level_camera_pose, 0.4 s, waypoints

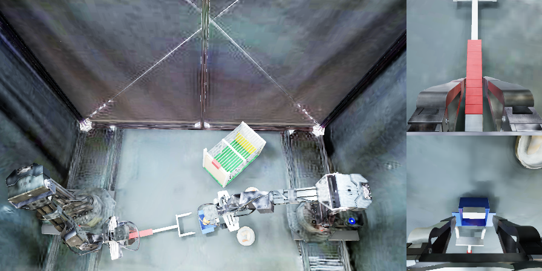R 80 1066 161, -41 91 -11, 27 0 -96, 60. L -254 1108 93, 70 70 16, 22 0 -98, 19. Camera 1144, 2 90 44, 100 -2 0
R520767290459591489527500404060 L437777273570570516522500402019

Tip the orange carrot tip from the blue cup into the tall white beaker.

R519770290459591489527500404060 L437777273569570516522501403000
